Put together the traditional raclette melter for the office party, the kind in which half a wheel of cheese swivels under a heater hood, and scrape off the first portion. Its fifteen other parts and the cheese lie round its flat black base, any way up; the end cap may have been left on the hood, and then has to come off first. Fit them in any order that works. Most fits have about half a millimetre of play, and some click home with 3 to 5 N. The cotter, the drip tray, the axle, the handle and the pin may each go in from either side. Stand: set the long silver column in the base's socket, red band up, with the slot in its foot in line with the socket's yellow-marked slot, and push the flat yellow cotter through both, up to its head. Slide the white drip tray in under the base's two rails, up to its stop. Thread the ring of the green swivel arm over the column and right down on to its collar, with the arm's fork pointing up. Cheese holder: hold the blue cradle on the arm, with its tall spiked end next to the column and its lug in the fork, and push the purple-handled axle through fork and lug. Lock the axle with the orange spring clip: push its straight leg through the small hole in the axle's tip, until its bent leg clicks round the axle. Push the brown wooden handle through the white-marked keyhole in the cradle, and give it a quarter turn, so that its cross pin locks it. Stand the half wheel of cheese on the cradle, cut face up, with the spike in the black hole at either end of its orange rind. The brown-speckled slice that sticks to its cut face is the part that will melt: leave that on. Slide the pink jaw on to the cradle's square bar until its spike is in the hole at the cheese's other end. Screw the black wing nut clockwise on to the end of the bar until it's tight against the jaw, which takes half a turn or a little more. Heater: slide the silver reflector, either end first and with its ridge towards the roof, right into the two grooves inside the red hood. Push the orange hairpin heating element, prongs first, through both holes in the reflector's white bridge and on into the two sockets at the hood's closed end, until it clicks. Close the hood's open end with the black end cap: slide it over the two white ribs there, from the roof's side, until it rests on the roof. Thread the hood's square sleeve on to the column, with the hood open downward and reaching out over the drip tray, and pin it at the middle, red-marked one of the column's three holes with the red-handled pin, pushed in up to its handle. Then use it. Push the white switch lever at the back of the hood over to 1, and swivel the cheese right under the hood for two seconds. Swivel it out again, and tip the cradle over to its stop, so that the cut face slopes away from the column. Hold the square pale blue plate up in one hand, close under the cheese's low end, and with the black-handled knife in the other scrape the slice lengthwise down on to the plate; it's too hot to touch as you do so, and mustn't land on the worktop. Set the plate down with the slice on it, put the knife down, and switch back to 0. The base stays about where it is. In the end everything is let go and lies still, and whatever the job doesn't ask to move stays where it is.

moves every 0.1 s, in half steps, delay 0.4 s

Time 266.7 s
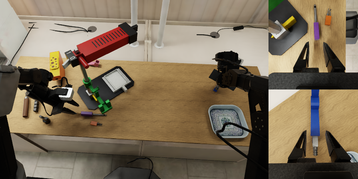C559 R603672371539578550579500438041 L440676335561579495493500400031

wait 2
L514512497500494498500
L522522496502490496500
L520520493500494498500
L514516493
L514514499
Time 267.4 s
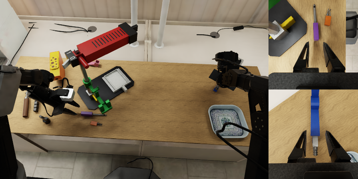C559 R603672371539578550579500438041 L441677335562579497495500400031

L512514497
L510512497
L510514497
L510514499
L510514497
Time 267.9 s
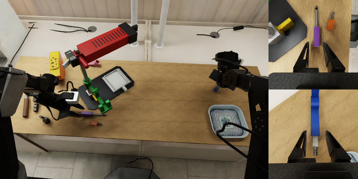C559 R603672371539578550579500438041 L445681334562578499498500400031

L506508498
L502504498
hold
hold
hold
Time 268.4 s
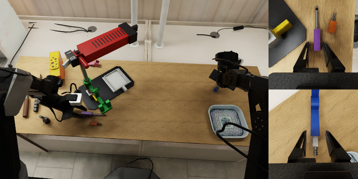C559 R603672371539578550579500438041 L447684334562578499498500400031

L500500500500500500476
L500500500500500500476
L500500500500500500488
L500500500500500500494
L500500500500500500494
L500500500500500500494
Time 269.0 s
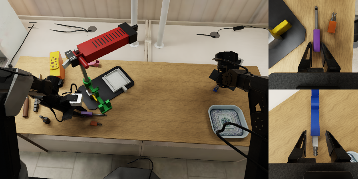C559 R603672371539578550579500438041 L447684334562578498498500400014

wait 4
R505512508
R509522515
R511526517
R513530511
R511520509
R509514509
R507514510
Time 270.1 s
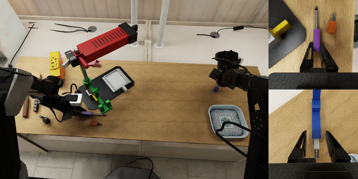C559 R603673373539577551579500438041 L447684334562578499498500400014

R509516509
R509518507
R506512506
R504508504
R502504502
